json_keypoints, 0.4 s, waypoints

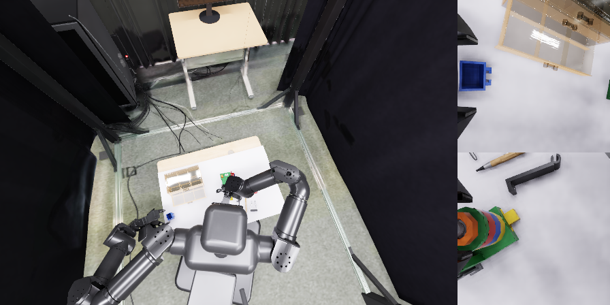R 286 -21 121, 8 -2 -100, 25 97 0, 51. L 97 366 89, 33 -51 -80, -84 -54 0, 71. Camera 66 -6 1294, 38 2 -92, 8 -100 2
{"right": {"points": [275.6, -18.6, 240.5, 276.8, -55.9, 121.0, 294.4, 13.2, 120.9]}, "left": {"points": [58.3, 427.3, 184.4, 59.3, 341.7, 88.8, 135.7, 390.2, 89.1]}}

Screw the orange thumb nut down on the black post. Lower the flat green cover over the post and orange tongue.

{"right": {"points": [278.5, -20.0, 241.0, 292.2, -56.4, 121.9, 280.6, 15.0, 120.7]}, "left": {"points": [58.1, 427.1, 184.4, 59.1, 341.5, 88.7, 135.7, 390.1, 89.1]}}
